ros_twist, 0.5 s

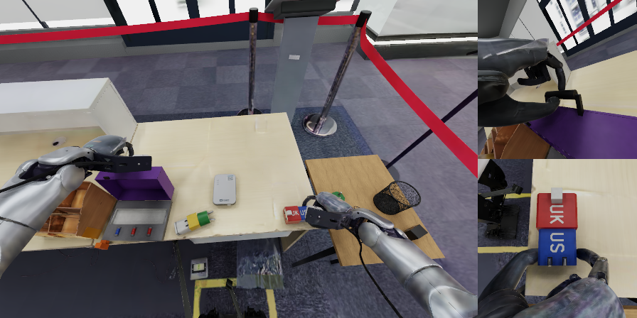R 419 -256 27, -3 50 -87, 100 5 -1, 44, tips 72 90 131, 62 146 131, 38 110 68, 21 117 74, -1 120 70. L 572 333 170, 14 0 -99, -99 3 -14, 13, tips 54 -117 126, 41 -138 134, 17 -116 74, -1 -125 83, -22 -128 77. Camera 227 -33 638, 58 1 -82, -3 -100 -3

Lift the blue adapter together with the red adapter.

right_twist: {linear: {x: 0.000, y: 0.000, z: 0.047}, angular: {x: 0.00, y: 0.00, z: 0.00}}
right_gripper: {position: 0.031}
right_thumb: {thumb_x: 0.000, thumb_y: 0.000, thumb_z: 0.000}
right_index: {index_x: 0.000, index_y: 0.000, index_z: 0.000}
right_middle: {middle_x: 0.000, middle_y: 0.000, middle_z: 0.000}
right_ring: {ring_x: 0.000, ring_y: 0.000, ring_z: 0.000}
right_little: {little_x: 0.000, little_y: 0.000, little_z: 0.000}
left_twist: {linear: {x: 0.000, y: 0.001, z: 0.002}, angular: {x: 0.00, y: 0.00, z: 0.00}}
left_gripper: {position: 0.036}
left_thumb: {thumb_x: 0.001, thumb_y: 0.027, thumb_z: 0.014}
left_index: {index_x: 0.002, index_y: -0.012, index_z: 0.005}
left_middle: {middle_x: 0.000, middle_y: 0.000, middle_z: 0.000}
left_ring: {ring_x: 0.000, ring_y: 0.000, ring_z: 0.000}
left_little: {little_x: 0.000, little_y: 0.000, little_z: 0.000}
